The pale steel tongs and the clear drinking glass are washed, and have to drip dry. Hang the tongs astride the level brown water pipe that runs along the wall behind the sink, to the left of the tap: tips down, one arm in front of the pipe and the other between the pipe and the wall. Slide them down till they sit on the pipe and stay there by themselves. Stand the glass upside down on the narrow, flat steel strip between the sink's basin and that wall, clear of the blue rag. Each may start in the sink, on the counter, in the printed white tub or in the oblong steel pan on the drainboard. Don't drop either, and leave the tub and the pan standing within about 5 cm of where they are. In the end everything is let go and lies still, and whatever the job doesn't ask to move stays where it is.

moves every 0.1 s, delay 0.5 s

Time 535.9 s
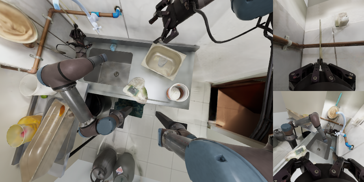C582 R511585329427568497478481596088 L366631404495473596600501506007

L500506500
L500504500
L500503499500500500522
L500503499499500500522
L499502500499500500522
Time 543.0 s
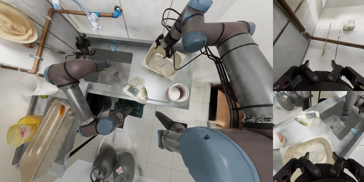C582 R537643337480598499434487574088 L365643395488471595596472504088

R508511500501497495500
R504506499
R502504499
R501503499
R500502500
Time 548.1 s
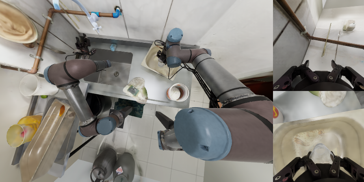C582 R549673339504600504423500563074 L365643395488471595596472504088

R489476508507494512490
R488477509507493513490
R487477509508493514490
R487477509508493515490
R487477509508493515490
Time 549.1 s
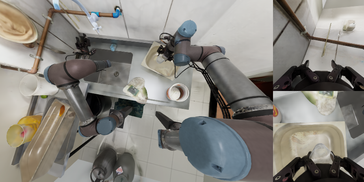C582 R544661342483598513419479555074 L365643395488471595596472504088

R486477509508493515490
R487477509508493515490
R487477509509493515490
R487476509509493515490
R487476509509493515490
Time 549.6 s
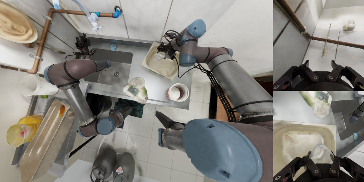C582 R540655345467592519420462547074 L365643395488471595596472504088

R487476509509492515490
R487476509508492515490
R487477509508492515490
R487478509508493515490
R487478509508493515490
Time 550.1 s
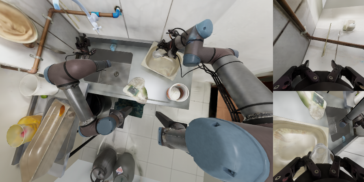C582 R536649347452584524425446537074 L365643395488471595596472504088

R487479509508494514490
R488480508507494513490
R491485506505495510490
R495489504504497507490
R497494503502498504490
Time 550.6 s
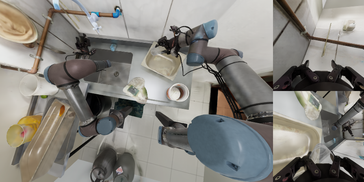C582 R532643350437573526432432526074 L365643395488471595596472504088

R499496502
R499498501
R500498501
hold
hold
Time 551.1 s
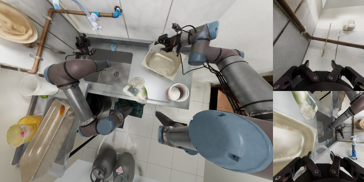C582 R529638352428565527438424519074 L365643395488471595596472504088

hold
hold
hold
L502500501499501499500
L508499503499503497500
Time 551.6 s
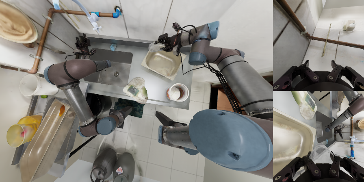C582 R529638352428564527439423518074 L365643395488471595596472504088

L518499505499506494500
L530497508498509490500
L544496510498513486500
L557495512496517482500
L570495513495521478500
L582495512493524474500
L593495510491526470500
L602495507489528467500
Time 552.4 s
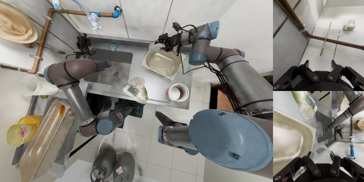C582 R529638352428564527439423518074 L369644397491473596594467500088

L611495503486530464500
L617495498483531462500
L623495492480532460500
L626496485477532459500
L629496478474532458500
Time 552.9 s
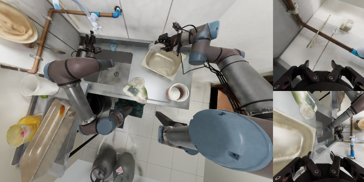C582 R529638352428564527439423518074 L392643400508480598580443482088

L629496470471531458500
L599497474477524468500
L597497469475523469500
L597497463473523470500
L602497455468524468500
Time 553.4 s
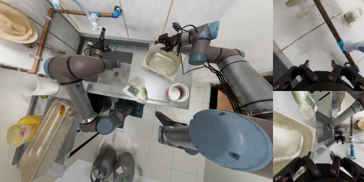C582 R529638352428564527439423518074 L428642398534491594543413476088

L606497447465525467500
L605497441462524468500
L601497437461523470500
L594497435460522472500
L586497434461520475500
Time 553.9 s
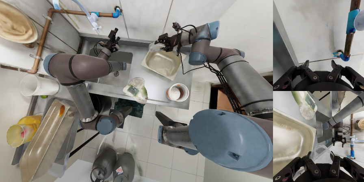C582 R529638352428564527439423518074 L459641389556500583506400496088

L577497435462519478500
L568498438465517481500
L559498442467515484500
L550498448471512487500
L541498455475510490500
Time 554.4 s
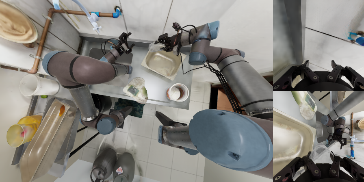C582 R529638352428564527439423518074 L490641371575509565478410537088

L531498463480508492500
L522498473486506495500
L514498482491504497500
L508498490495502498500
L504498494
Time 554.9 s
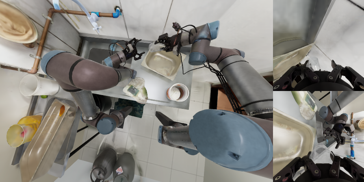C582 R529638352428564527439423518074 L508640354587514548473433569088

L502498497
L501499498
L501499499
hold
hold
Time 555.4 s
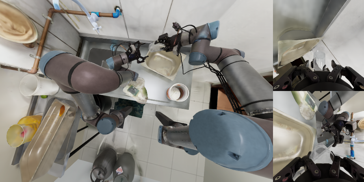C582 R529638352428564527439423518074 L513640348589516542474443578088

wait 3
L503500501
L506500503
L510500505500500499500
L514500507
L517502509
L519504510499500499500
L520504510
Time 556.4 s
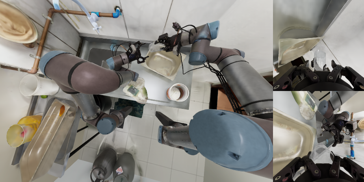C582 R529638352428564527439423518074 L514640347589516542474443578088

L520505511
L521506511
L521506511
L520506510
L520506510
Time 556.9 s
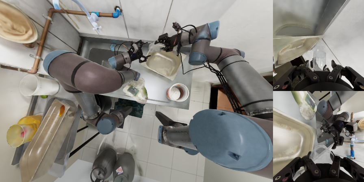C582 R529638352428564527439423518074 L518639349590515542473443578088

L517506509
L515505508
L513505507
L511505506
L508504505
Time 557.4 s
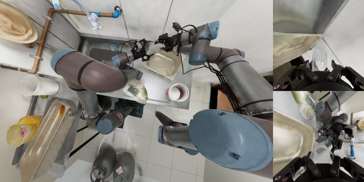C582 R529638352428564527439423518074 L524640352590514542473444578088

L505504503
L503503502499500500460
L501503502499500500460
L501503501499500500460
L500503501
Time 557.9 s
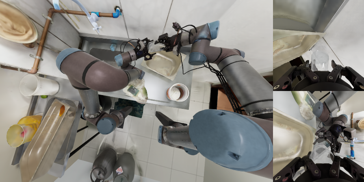C582 R529638352428564527439423518074 L529641354590514542473444578088

L500503501500500500460
L500502501500499500460
L500502501500499500460
L500501501500499500460
hold
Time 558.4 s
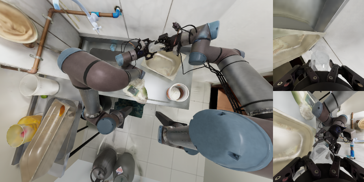C582 R529638352428564527439423518074 L529641354590515541473444578068

hold
hold
hold
hold
hold
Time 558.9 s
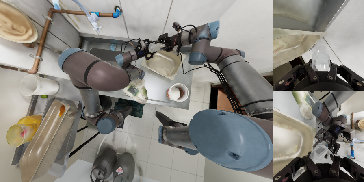C582 R529638352428564527439423518074 L529641354590514542473444578068

hold
hold
R499500499500500500515
R499500499500500500515
R499500499500500500515
R499500499500500500515
R499500499500500500514
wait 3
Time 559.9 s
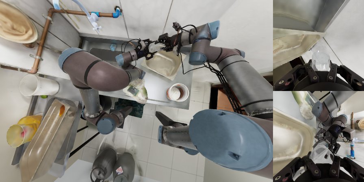C582 R529638352428564527439423518081 L529641354590514542472444578068

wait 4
R502498500
R505496499
R509492497
R512489496
R514487496
R515486495
R513488496
R512489497
R511489497
